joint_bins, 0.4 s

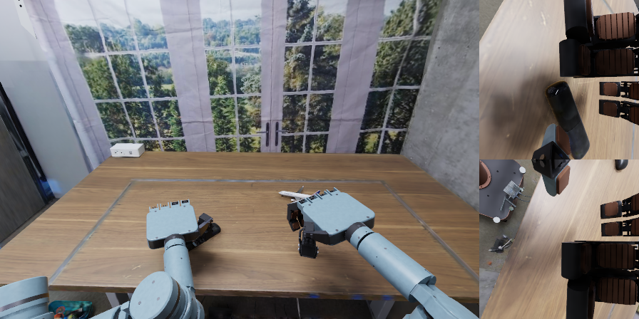R joints 138 -81 19 116 -24 -76 -125, 431 -150 112, 0 0 -100, -100 8 0, 64, tips -74 -67 113, -88 -141 119, -66 -155 116, -14 -82 61, 5 -92 53. L joints -134 -100 -23 88 56 -96 114, 507 145 53, 13 -3 -99, 75 65 8, 63, tips -75 71 110, -84 143 115, -61 156 113, -12 82 61, 8 92 53. Torso joints 82. Base. Camera 50 0 526, 88 1 -47, 1 -100 0

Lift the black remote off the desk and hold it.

128 128 128 128 128 128 128 115 128 128 128 128 128 128 128 128 128 128 128 128 128 128 128 130 131 129 129 128 128 126 113 128 128 128 128 128 128 128 128 128 128 128 128 128 128 128 128 128 128 128
